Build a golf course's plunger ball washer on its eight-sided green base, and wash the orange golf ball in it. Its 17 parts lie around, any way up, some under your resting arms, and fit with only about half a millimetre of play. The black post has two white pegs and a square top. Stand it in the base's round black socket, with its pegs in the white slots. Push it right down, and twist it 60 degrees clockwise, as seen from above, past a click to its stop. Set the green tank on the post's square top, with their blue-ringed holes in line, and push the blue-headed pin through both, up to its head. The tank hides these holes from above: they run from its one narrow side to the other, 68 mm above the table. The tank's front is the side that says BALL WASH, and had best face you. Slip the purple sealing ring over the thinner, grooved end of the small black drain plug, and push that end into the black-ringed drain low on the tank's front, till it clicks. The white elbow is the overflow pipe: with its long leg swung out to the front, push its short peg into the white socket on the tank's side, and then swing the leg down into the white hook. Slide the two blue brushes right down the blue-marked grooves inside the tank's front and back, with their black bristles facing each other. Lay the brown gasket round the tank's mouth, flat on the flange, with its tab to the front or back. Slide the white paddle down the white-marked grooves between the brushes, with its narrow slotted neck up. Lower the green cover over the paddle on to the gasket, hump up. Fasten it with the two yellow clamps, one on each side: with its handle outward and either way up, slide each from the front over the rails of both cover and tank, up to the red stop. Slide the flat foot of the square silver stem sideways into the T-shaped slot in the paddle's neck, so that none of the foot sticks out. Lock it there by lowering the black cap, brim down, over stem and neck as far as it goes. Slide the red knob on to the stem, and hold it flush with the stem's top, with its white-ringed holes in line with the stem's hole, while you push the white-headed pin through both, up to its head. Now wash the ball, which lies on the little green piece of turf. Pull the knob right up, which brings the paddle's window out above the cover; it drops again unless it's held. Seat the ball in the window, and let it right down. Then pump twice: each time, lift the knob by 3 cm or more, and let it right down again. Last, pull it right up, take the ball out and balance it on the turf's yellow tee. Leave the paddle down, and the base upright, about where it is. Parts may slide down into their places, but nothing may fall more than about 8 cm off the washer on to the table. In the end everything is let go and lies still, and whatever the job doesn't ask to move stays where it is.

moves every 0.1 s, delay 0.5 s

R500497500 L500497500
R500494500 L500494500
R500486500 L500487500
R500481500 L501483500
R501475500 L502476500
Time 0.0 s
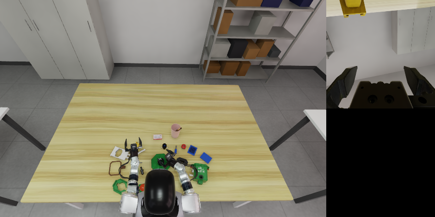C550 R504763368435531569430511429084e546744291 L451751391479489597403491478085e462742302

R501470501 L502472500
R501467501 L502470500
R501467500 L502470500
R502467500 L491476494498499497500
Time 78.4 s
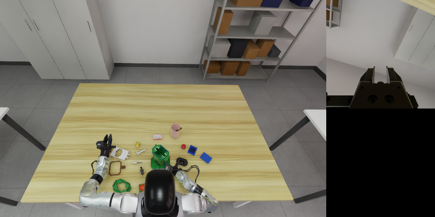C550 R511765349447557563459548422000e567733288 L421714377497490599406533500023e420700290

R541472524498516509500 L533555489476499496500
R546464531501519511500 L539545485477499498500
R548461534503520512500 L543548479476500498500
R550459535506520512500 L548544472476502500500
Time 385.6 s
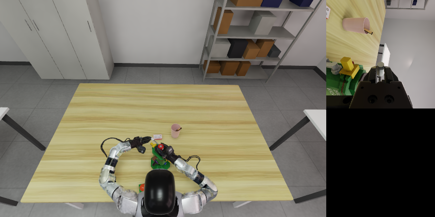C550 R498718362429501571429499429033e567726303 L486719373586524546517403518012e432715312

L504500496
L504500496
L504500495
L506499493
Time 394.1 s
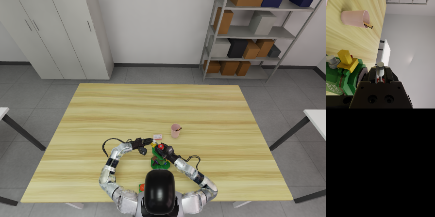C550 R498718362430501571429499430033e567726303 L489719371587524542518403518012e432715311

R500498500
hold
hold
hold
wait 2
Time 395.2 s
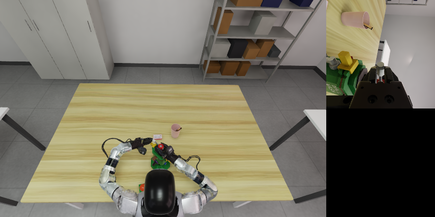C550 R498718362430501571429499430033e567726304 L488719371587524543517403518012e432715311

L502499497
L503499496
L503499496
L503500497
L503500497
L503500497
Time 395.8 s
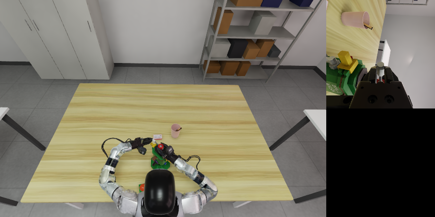C550 R498718362429501571429499429033e567726304 L488718371587524542518403518012e432715311

L504500496
L505500495
L506500493
L507499492
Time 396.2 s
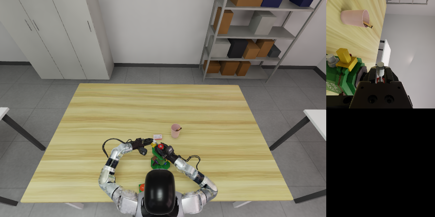C550 R498718362429501571429499429033e567726304 L489718370587524542518403518012e432715311

L508499491
L500500500500500500490
L500500500
hold
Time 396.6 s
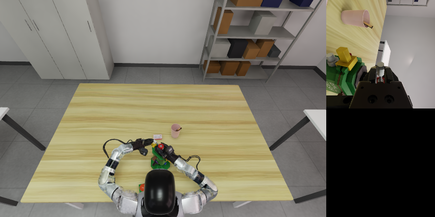C550 R499718362430501571429499430033e567726304 L490718369587525544518403519012e431715310

hold
hold
hold
L500500499500500500514
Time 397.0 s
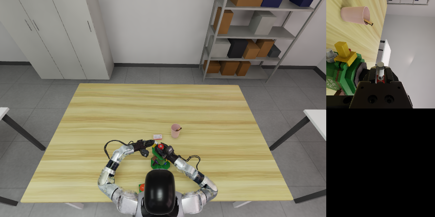C550 R498718362429501571429499429033e567726304 L492719368587525543518404519012e431716309

L500500500500500500508
L500500500500500500505
hold
hold
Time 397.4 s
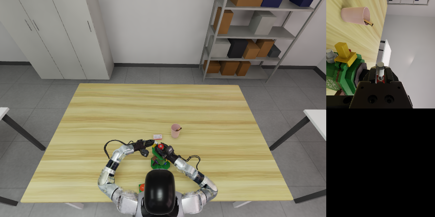C550 R498718362430501571429499430033e567726304 L492719368587525543518404519012e431716309

hold
hold
L497500504
L494500506
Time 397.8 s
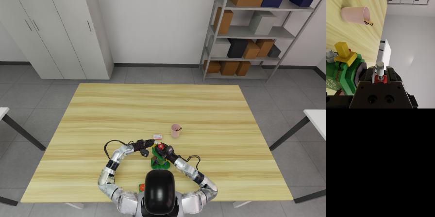C550 R498718362430501571429499430033e567726304 L492718367587525543518404519020e431716309

L494499507
L495499505
L498500503
L501500501497506497481
L503500501494511494481
L503500501492514493492
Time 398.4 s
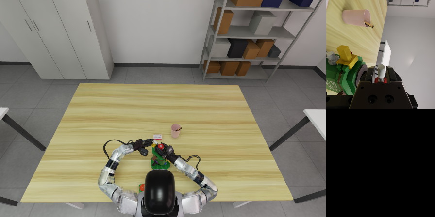C550 R498718362430501571429499430033e567726304 L490719369586525544518404520020e431716310

L501503501491515493500
L501503501491515493500
L500503501491514493500
L497503500494508496500
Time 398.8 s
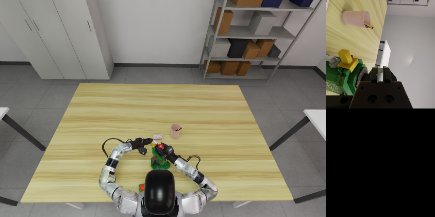C550 R498718362430501571429499430033e567726304 L489718371588524541517404520004e433715312

L495502501499502498500
L494502501
Le499499500
L502498500e496499499
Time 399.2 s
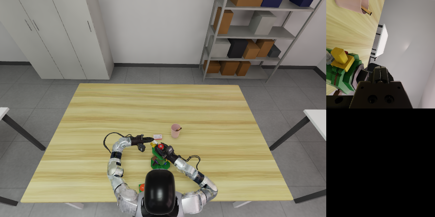C550 R498718362430501571429499430033e567726304 L491718371596519521512405528000e442713321

L502499499e495500498
L503501499e495500498
L500502500e494500498
L500503500e494499498
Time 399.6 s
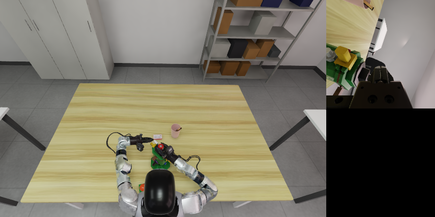C550 R498718362430501571429499430033e567726304 L490719371597516518510406532000e451711326

L500503500e493499497
L500502500e492499497
Le491499497
Le491499497
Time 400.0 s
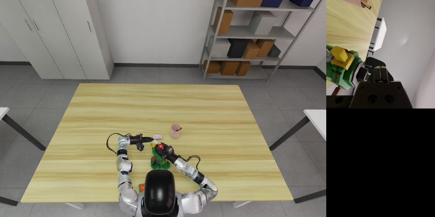C550 R498718362430501571429499430033e567726304 L490718371597516517510405529000e452711327

Le491499497
L503501497
L504500495
L504499496
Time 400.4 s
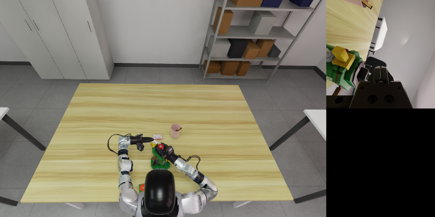C550 R498718362430501571429499430033e567726304 L490719371597516517511405530000e453712327

L505497496
L507494496
L505497496
L506496496
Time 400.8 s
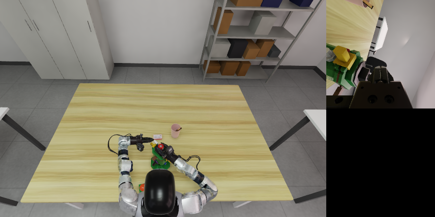C550 R498718362430501571429499430033e567726304 L490719371597516516510405530000e452713326

L505497496e491503494
L503498497e492502494
L502499497
L503497497
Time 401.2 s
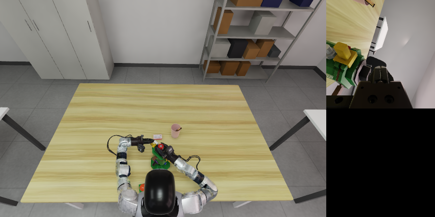C550 R498718362430501571429499430033e567726304 L492720369597517516511406532000e449718323

L503497497
L503497497
L503497497
L503497497
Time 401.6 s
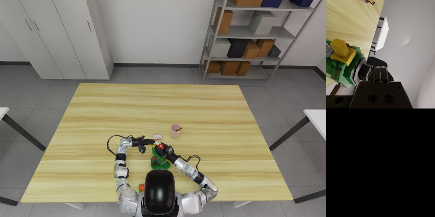C550 R498718362430501571429499430033e567726304 L493719368597518517512406531000e446720321

L503497497
L502497497
L500500500500500500500
hold
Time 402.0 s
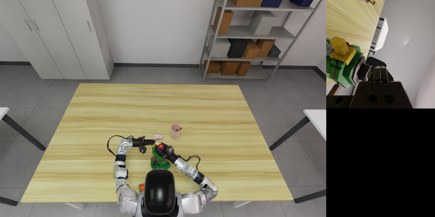C550 R498718362430501571429499430033e567726304 L494719368597518518511406532000e446721320

hold
hold
L498499499
L495499499
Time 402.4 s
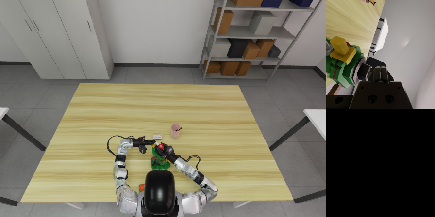C550 R498718362430501571429499430033e567726304 L494720368597518518511406533000e445721320

L488497499
L483495500
L474496499492494495500
L470498496484488491500
L466500488478484492540
L468496484478483493540
L472497477479484499540
L477500472479486503529
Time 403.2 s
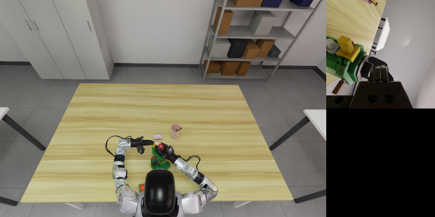C550 R498718362430501571429499430033e567726304 L490720367597519518512407534000e443721318

L484507464478489509516
L490512459477490512506
L496521453476493516500
L500525451476495517500
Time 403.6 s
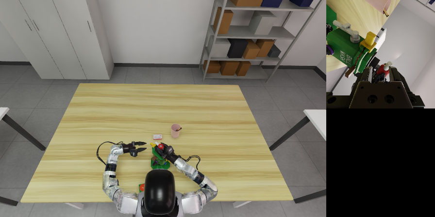C550 R498718362430501571429499430033e567726304 L478724362593521530499419559036e433723306

L501530452477496516500
L500533453478496516500e496470481
L497538457479493512500e498480482
L494541460479489509500
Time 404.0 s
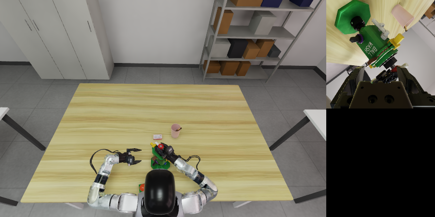C550 R498718362430501571429499430033e567726304 L472731347585543532500441580058e423716289

L491547470482482502500
L488552476485477499500
L490546483489480497500
L492537487492485499500
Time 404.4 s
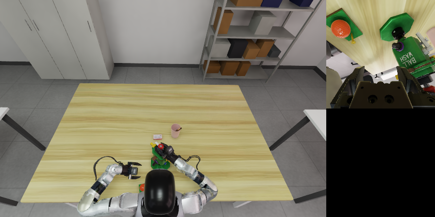C550 R498718362430501571429499430033e567726304 L472743328573566517505470595058e420706279

L495525491495491499500
L496519492496493500500
L496511494497496500500
L496506496
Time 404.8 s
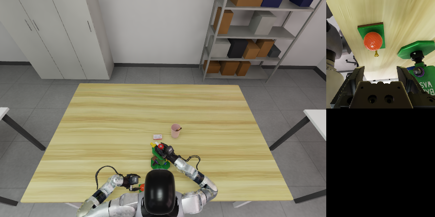C550 R498718362430501571429499430033e567726304 L471759317570570517485491598058e421707272

L496504498
L497503498
L497503497
L497502498
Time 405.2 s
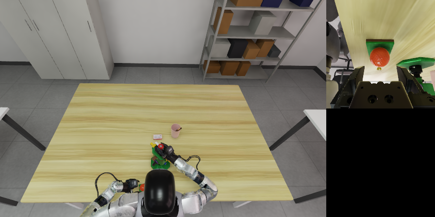C550 R498718362430501571429499430033e567726304 L470767314569569521473498596058e423712269

L497502499
L497501500
L498501499
hold
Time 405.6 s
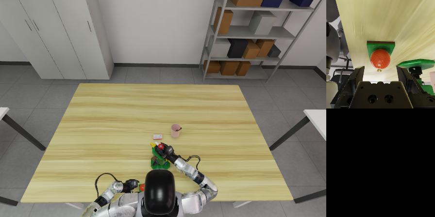C550 R498718362430501571429499430033e567726304 L470768314569569521472498596058e423712268

hold
hold
hold
hold
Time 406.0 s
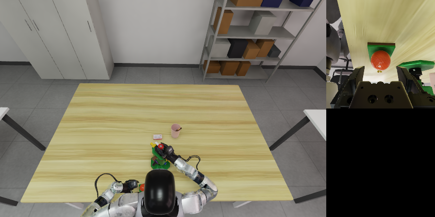C550 R498718362430501571429499430033e567726304 L469768314569569521472499596058e423712268

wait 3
L505504502
L508508503
L508509501
L507509498
L506509499499500501500
L507508501
L506508500
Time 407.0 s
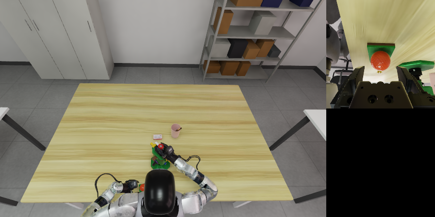C550 R498718362430501571429499430033e567726304 L470768314569569521472498596058e423713268

L506507500
L506507500
L506507501
L504506500
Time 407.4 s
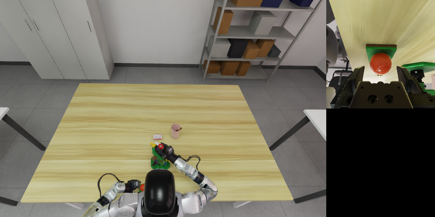C550 R498718362430501571429499430033e567726304 L472771315569570521473498596058e424716269

L502504499499500500460
L501502499499500500460
L501501500500500499460
L501501500500500499460
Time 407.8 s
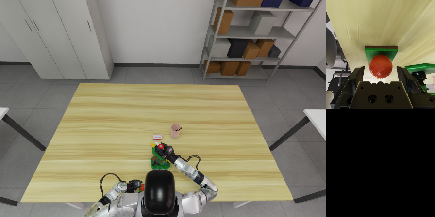C550 R498718362430501571429499430033e567726304 L474773315568570521473498596058e424718270

L501501500500500499460
L501501499499500500460
hold
hold
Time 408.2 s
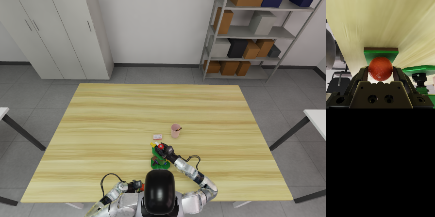C550 R498718362430501571429499430033e567726304 L475774315568570521472498596042e425719271

hold
hold
R500497500 L500498499
R500494500 L500495499
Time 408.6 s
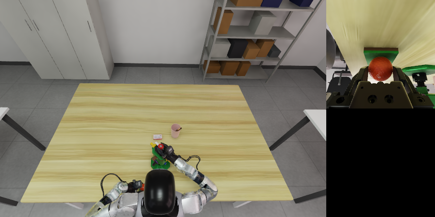C550 R498718362430501571429499430033e567726304 L475774315569570521473498596042e425720271

R501489500 L500488499
R501484500 L500481500
R501479500 L500474504502500499490
R501475500 L500471507504500498490
R501473499 L497466518510498495490
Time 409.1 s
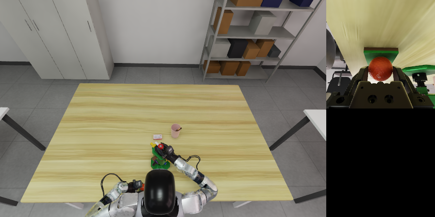C550 R498718362429501571429499429033e567726304 L475774315568570521473498596042e425719271

R501472499 L495462529515496492490
R502473500 L499451539520493488490
R502473501 L503444543522491485490
R502477501 L512438540521488481490
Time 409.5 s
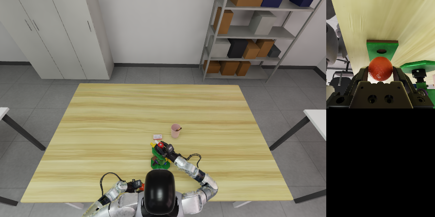C550 R498712362429501571429499429033e568723306 L474768315568571521473498596042e423716270

R503481501 L518436536520487478490
R504487502 L525436530516487474490
R504489503 L529438525512487471490
R503494504 L536447523506487469490
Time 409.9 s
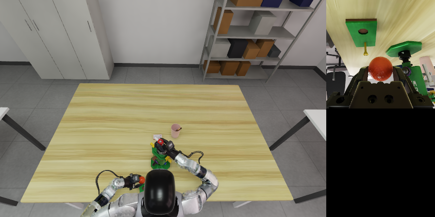C550 R498702362429501570430499429033e568718310 L473756324572560535466486593042e423713269

R504497504 L541457523501488467490
R504499504 L533481523497490476490e517530534
R503499503 L521502523495492485490e516522526
R503499503 L509512517495495494490
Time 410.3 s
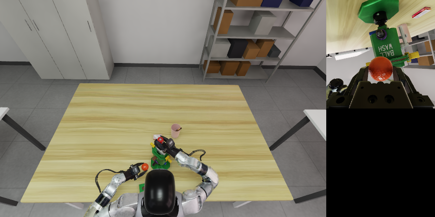C550 R497696361428501570430499428033e568714313 L480735337576529558447477582042e425719271

R503499503 L504509512498496496490
R503499503 L501502505
R502499502 L500498503
L500495501
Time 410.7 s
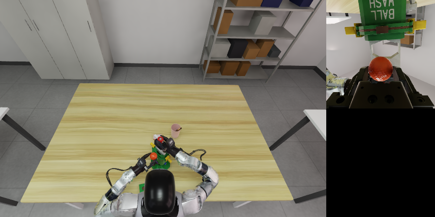C550 R497695361428501570430499428033e568713313 L493721346572500569431494572042e430730280

L500495501
L500494501
L500494501
L500495501
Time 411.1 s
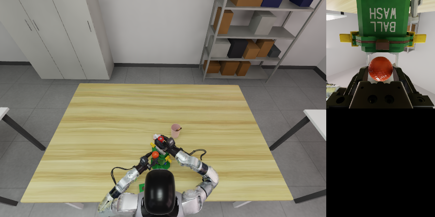C550 R498695362429501571429499429033e568713313 L494725350569501572428501569042e433733283

L499497500
L499498500
hold
hold
hold
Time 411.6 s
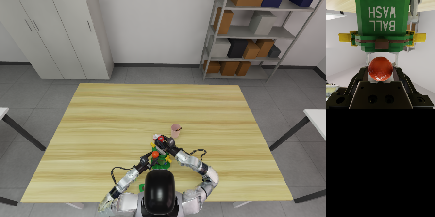C550 R498695362429501571429499429033e568713313 L494725350569500572428500569042e433733283

hold
hold
hold
hold
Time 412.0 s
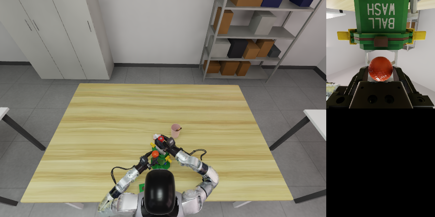C550 R498695362429501571429499429033e568713313 L494724350569499573427500569042e433733284

hold
L502500502
L504500504
L506501505
L506503506
L506503507
L506503506
L506503506
L506503506
L506503506
L506503506
